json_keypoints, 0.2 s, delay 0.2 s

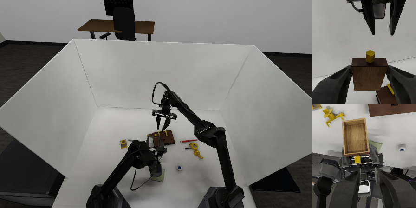R 362 14 240, -50 21 -84, -5 -98 -22, 26. L 345 54 173, 98 3 20, 9 -96 -27, 59. Camera -114 69 943, 70 -3 -72, -1 -100 3
{"right": {"points": [422.9, -11.2, 340.5, 363.4, 36.3, 244.9, 361.3, -8.3, 235.1]}, "left": {"points": [227.6, 50.5, 149.0, 348.4, 16.1, 162.6, 341.6, 92.3, 183.8]}}

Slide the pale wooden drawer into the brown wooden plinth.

{"right": {"points": [419.1, 4.2, 337.2, 357.4, 51.6, 243.0, 355.6, 7.0, 232.9]}, "left": {"points": [221.3, 59.1, 146.3, 339.3, 22.7, 162.5, 338.2, 87.1, 178.7]}}
